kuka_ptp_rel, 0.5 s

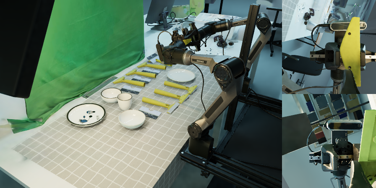R joints 17 74 -50 90 58 3, 230 -21 328, 15 99 -8, -36 -2 -93, 28. L joints -13 66 -51 -87 63 -10, 223 45 343, 22 -97 -10, 34 -2 94, 38. Camera -250 1087 746, 48 -71 -52, -83 -56 0

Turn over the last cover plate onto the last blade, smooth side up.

R: PTP_REL {A1 0.01, A2 0.01, A3 0.02, A4 -0.04, A5 -0.21, A6 0.15}
R: GRIP(21.1)
L: PTP_REL {A1 0.13, A2 -0.07, A3 0.13, A4 -0.01, A5 0.13, A6 0.07}
L: GRIP(37.2)
